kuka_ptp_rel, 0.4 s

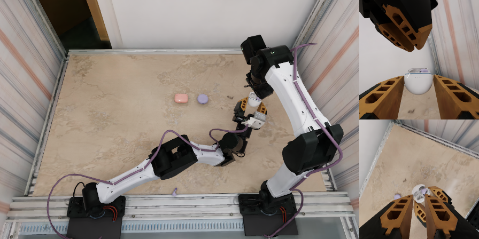R joints 15 95 100 -81 22 76, 341 -277 248, 31 -31 -90, -87 -46 -14, 19. L joints -70 160 113 78 -43 34, 329 -266 181, 85 -36 38, -30 -93 -21, 49. Camera -177 17 950, 49 -1 -87, -2 -100 1

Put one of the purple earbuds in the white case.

R: PTP_REL {A1 -0.09, A2 -0.08, A3 0.05, A4 -0.06, A5 -0.11, A6 -0.45}
R: GRIP(18.9)
L: PTP_REL {A1 -0.06, A2 0.19, A3 0.32, A4 -0.36, A5 -0.42, A6 0.08}
L: GRIP(6.3)
